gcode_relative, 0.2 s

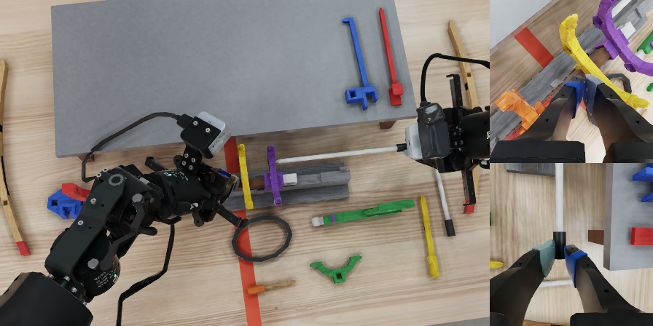R 330 -243 64, 20 50 -84, 97 0 23, 10. L 308 10 69, 22 -61 -77, -65 -68 35, 0. Camera 130 14 824, 26 -3 -97, -12 -99 0

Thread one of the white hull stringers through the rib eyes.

T1 G91 G1 X0.5 Y-0.2 Z-0.7 A0.1 B0.0 C-0.3 S0.0
